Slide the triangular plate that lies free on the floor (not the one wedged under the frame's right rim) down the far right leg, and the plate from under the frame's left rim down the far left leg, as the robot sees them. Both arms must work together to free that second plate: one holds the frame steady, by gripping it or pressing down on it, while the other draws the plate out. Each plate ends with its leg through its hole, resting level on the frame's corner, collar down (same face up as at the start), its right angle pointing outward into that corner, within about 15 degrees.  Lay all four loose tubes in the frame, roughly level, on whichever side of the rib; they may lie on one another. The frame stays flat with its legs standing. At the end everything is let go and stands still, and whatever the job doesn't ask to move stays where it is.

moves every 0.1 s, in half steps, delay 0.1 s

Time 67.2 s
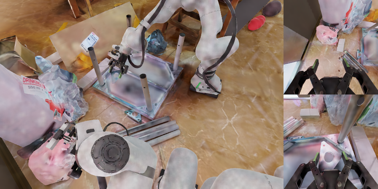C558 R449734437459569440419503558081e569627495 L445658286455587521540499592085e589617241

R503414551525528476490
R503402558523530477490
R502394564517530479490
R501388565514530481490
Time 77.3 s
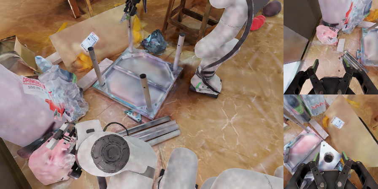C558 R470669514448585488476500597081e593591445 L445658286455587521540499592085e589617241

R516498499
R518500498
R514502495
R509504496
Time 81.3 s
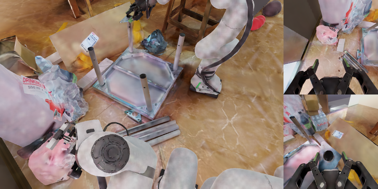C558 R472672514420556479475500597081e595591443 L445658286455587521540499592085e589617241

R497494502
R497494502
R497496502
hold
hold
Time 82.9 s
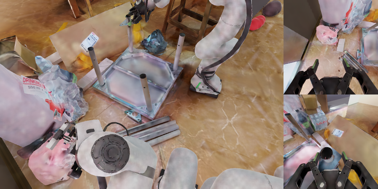C558 R471681515420556479476503597081e594592450 L445658286455587521540499592085e589617241

R503552498
R503556498
R503560498
R502570499
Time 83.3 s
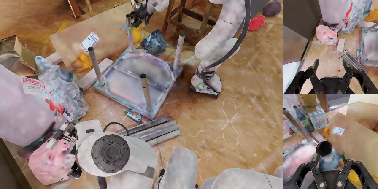C558 R471688515420556478476503597081e593593455 L445658286455587521540499592085e589617241

R502578499
R502582499
R502584499
R500584500
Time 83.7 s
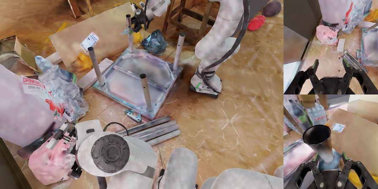C558 R471699515420556479476503597081e591595463 L445658286455587521540499592085e589617241

R500582500
R497578499
R494574502505498504490
R492572503505498504490
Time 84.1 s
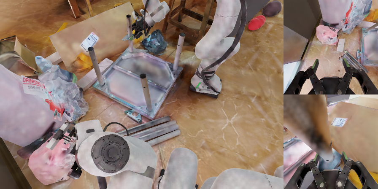C558 R472712515420557479476503597081e589599472 L445658286455587521540499592085e589617241

R492574503505498504490e474534551
R492574503e473536550
R493574504504498502490
R492572503506498501490
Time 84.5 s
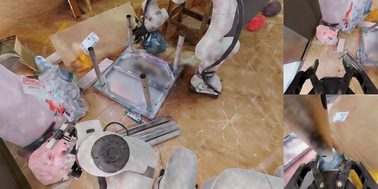C558 R472724515420556479476503597081e586604480 L445658286455587521540499592085e589617241

R493572504505498504490
R492550503505498504490
R493544504505498504490
R492538503506498501490
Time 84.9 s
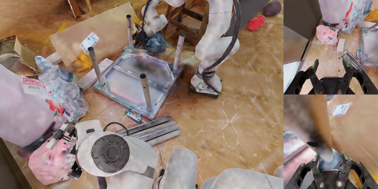C558 R471735516420556479476503597081e583610487 L445658286455587521540499592085e589617241

R492526503506498501490
R494522502507496503490
R494518502507496503490
R496512501507498503490
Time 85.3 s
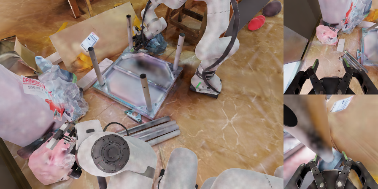C558 R471741516420556479476503597081e582614491 L445658286455587521540499592085e589617241

R496512501507498503490
R496510501507498503490
R496508501506498501490
R497510502
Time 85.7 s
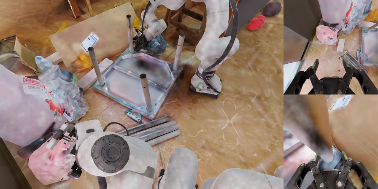C558 R471744516420556479476503597081e581616492 L445658286455587521540499592085e589617241

R498510501504498502490
R497510499505498504490
R497504499505498504490e489500495
R496498501507498503490e490496492
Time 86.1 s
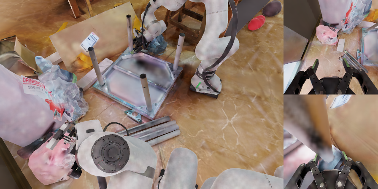C558 R471746516420556479477503597081e580618493 L445658286455587521540499592085e589617241

R496496498506496501490
R499494498
R500494500
R502494499
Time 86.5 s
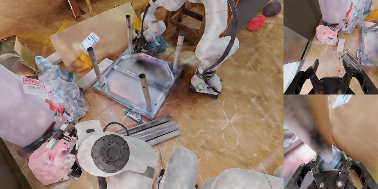C558 R471746516420556479476502597081e579618493 L445658286455587521540499592085e589617241

R502494499
R502494499
R502496499504498502514
R502496499504498502506
R502498499504498502506
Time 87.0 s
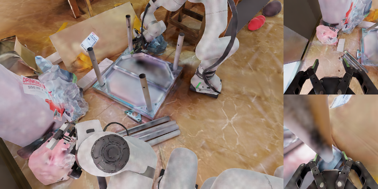C558 R471746516420556479476502597082e579618493 L445658286455587521540499592085e589617241

R502500499
hold
hold
R514482500
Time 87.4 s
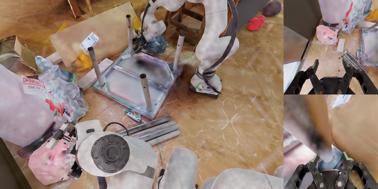C558 R471747516420556479476501597086e579618493 L445658286455587521540499592085e589617241

R528466503
R562440499502496496500
R595412494502494492500
R616414475503490479500
R626426454501486470500
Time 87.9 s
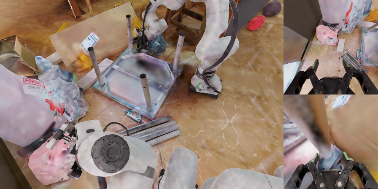C558 R475743518421558480476501597086e581614490 L445658286455587521540499592085e589617241

R618448435502486467500
R598468409501484463500
R583482395503482462500
R566490395501482463500
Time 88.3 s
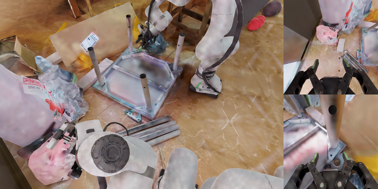C558 R488736513431568476471504596086e586603478 L445658286455587521540499592085e589617241

R546484394505484465492
R533478395508486468492
R526472396510488469492
R525474420509490474500
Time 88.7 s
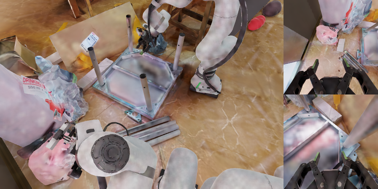C558 R491735498444577471465509593078e586598468 L445658286455587521540499592085e589617241

R522470422510492476495
R518468423511492478495
R513466416511490478500
R514472432511492480500
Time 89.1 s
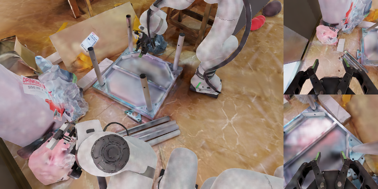C558 R489731486452583470462511592073e586595459 L445658286455587521540499592085e589617241

R512470432512492482500
R509470431512492482500
R504466425512492482500
R509472438512494485500
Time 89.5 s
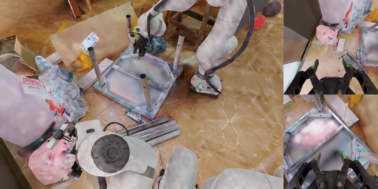C558 R486726475459586470459512590073e587593452 L445658286455587521540499592085e589617241

R505470436512494485494
R503468437512494485494
R498464429512492482494
R500468442510494486500
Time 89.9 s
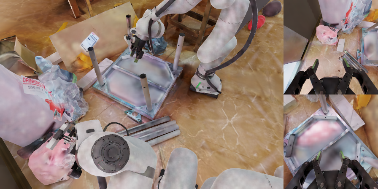C558 R482722465464589472457512590067e589592446 L445658286455587521540499592085e589617241

R494464441508494487500
R491462441508494487500
R487458434510492486500
R490464446509494489500
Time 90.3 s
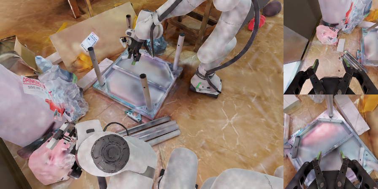C558 R478718455469591473456511589067e589592442 L445658286455587521540499592085e589617241

R491464443509494489494
R491464441510494486494
R487462434510494486495
R491468448509494489500
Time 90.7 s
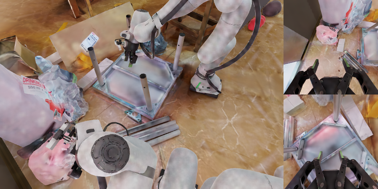C558 R474713445473593474454511588061e590592440 L445658286455587521540499592085e589617241

R491470443509494489500
R494474441510494486500
R491472429512494485500
R492478442508496487500
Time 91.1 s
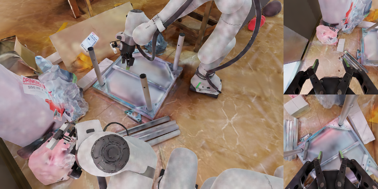C558 R471708434477594476452511587061e589592439 L445658286455587521540499592085e589617241

R492482438507496488494
R492486435507496488494
R490488425508496487494
R492492438507496488500
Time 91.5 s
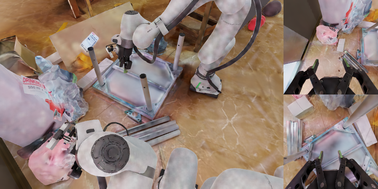C558 R469703424481596478451510587055e589592438 L445658286455587521540499592085e589617241

R494494434507496488500
R498496433507496488500
R500494422508498487500
R501496437507498488500
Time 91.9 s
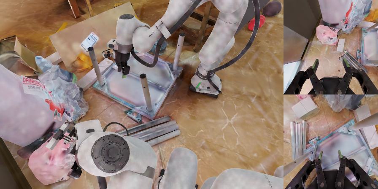C558 R467702412485597480450510586055e586593439 L445658286455587521540499592085e589617241

R506498433508498490495
R510502433508498490495e474508498
R513504423508498490500e473510496
R511506442509498492500
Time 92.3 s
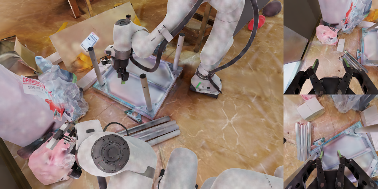C558 R468701399489598481450511586050e583594440 L445658286455587521540499592085e589617241

R514508442510500493500
R518512444512502492500
R522516437512502492500
R518514449510500493500
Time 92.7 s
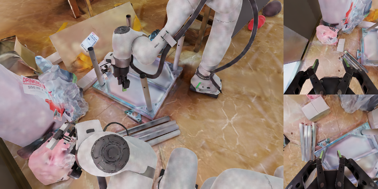C558 R470702388492598483450511586050e580595438 L445658286455587521540499592085e589617241

R522516447510500493500
R526520446510502493500
R532524437510504493500
R525520452511502495500
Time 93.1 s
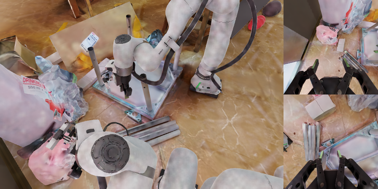C558 R474704377495599485451511587050e577596437 L445658286455587521540499592085e589617241

R530522451511502495500
R532524451511502495500
R537528444512504497500
R530524458511502498500
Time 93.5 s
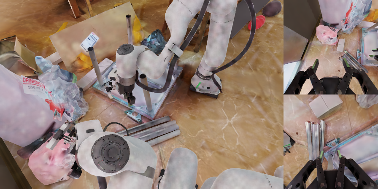C558 R480707366497599487453510588050e574597436 L445658286455587521540499592085e589617241

R531526457511502498500
R533528456509504499500
R538534450510504500500
R529528461510504500500
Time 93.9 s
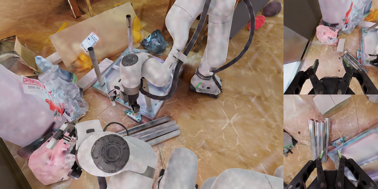C558 R487711357499599489454509589050e572599434 L445658286455587521540499592085e589617241

R532532459508504502500
R531534457508504502500
R536538449509504503500
R528532459508504504500
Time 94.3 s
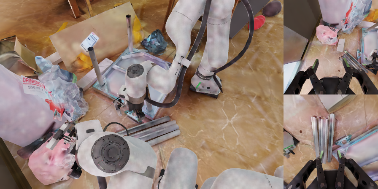C558 R494716349501600492457508590050e570600431 L445658286455587521540499592085e589617241

R529536454508504504500
R529538454507504503500
R532542447507504503500
R524534457505502504500e481516472
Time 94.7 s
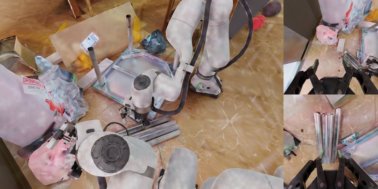C558 R501721341501600495459505591050e567602427 L445658286455587521540499592085e589617241

R525538454505502504500e480520467
R525542454506504505500
R530548448506504505500
R521540457506502505500
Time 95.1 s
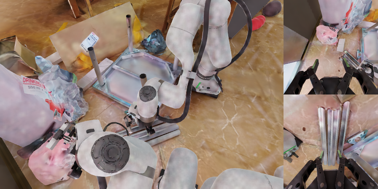C558 R507727334502600496460504592050e564605422 L445658286455587521540499592085e589617241

R519546460505502504500
R511546466505502504500
R509546470503502505500
R507544471503502505500
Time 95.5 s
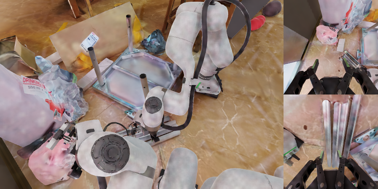C558 R513734327502600498462502592050e561609418 L445658286455587521540499592085e589617241

R505536475503502505500
R499522484502502506500
R492518488502500506500
R489516495502500506500
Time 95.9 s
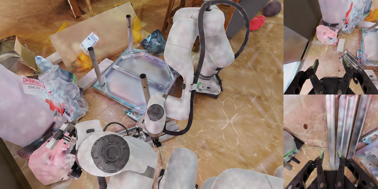C558 R515739323503600499463502593050e559612414 L445658286455587521540499592085e589617241

R489516498502500506500
R491518497502500506500
R491520494500500507500
R491520494500500507500
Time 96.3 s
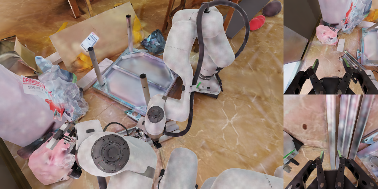C558 R516742323503600500463502593050e558613413 L445658286455587521540499592085e589617241

R492516496502500506500
R491510497502500506500
R489504498502498506500
R487500499500498507500
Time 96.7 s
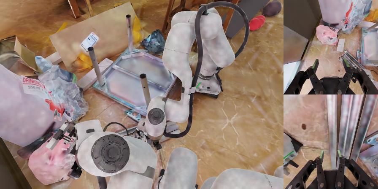C558 R516744322503600500463502593050e557615412 L445658286455587521540499592085e589617241

R487498502502498506500
R488498503502498506500
R491498501
R494500502
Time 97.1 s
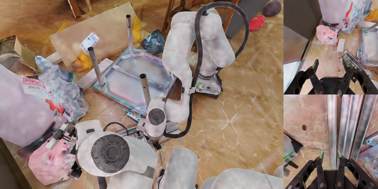C558 R515744322501600500463501593050e557615412 L445658286455587521540499592085e589617241

hold
hold
hold
hold
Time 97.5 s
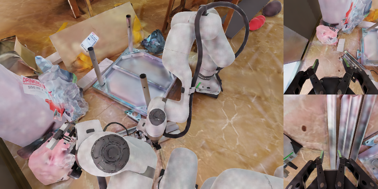C558 R514744322500600500462500593050e556615412 L445658286455587521540499592085e589617241

R504512502
R508526502
R508536502
R510540500
R507536500
R504530499
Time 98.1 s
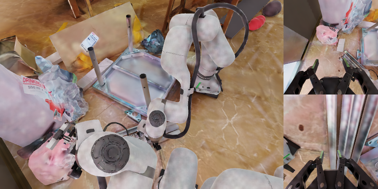C558 R515749322501600501463500593050e555617411 L445658286455587521540499592085e589617241

R503524498
R501520497
R501518497
R499520496
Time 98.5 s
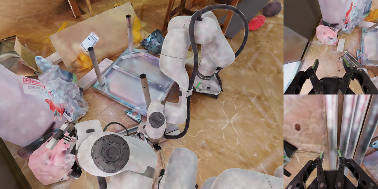C558 R516753323502600501463500593050e553619411 L445658286455587521540499592085e589617241

R499514496
R499516496
R499516496
R499512496
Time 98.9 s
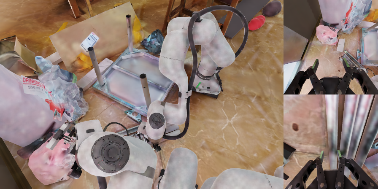C558 R516755323501600501463500593050e552620410 L445658286455587521540499592085e589617241

R499514496
R499516496
R498514497
R498512497
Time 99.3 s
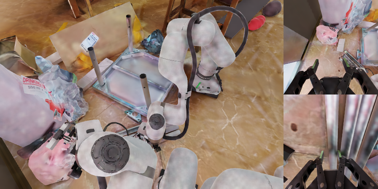C558 R516757323501600500463500593050e552621409 L445658286455587521540499592085e589617241

R498508497
R498504497
hold
R499500498499500503460
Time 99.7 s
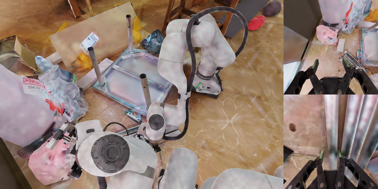C558 R516758322502600500463500593050e551622409 L445658286455587521540499592085e589617241

R499500498499500503460
R500498500499500503460
R502498499499500503465
R501498504501500502469
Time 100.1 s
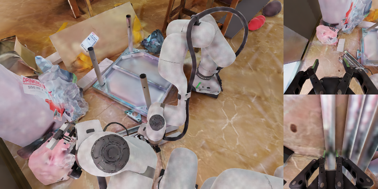C558 R516758322501600500463500593032e552622408 L445658286455587521540499592085e589617241

R501498504500500500468
R501498504500500500468
R501498504
R501498504
R501498504
R501498504
R502498506
R502498506
R503498505
R503498505
R503498505
R503498505
R502498503
R504498502
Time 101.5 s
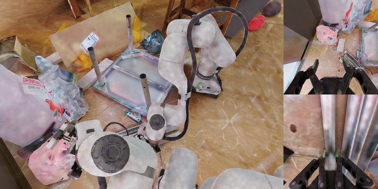C558 R516758322500600500463500593032e552622408 L445658286455587521540499592085e589617241

hold
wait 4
R502476499
R504456499500502500490
R521416505502512499490
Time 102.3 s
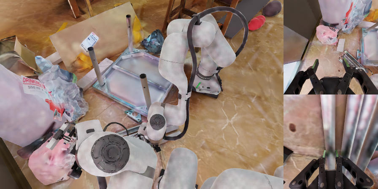C558 R516758322500600500462500593032e553621409 L445658286455587521540499592085e589617241

R539382515503520498490
R563368529508534497490
R580368543509544499490
R592386551512550499490
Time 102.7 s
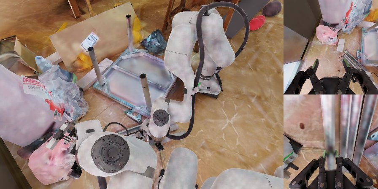C558 R521744322501600500473500596032e560613412 L445658286455587521540499592085e589617241

R598404555512552499490
R592422554512552499490
R584434549510550500490
R562448538507538500490
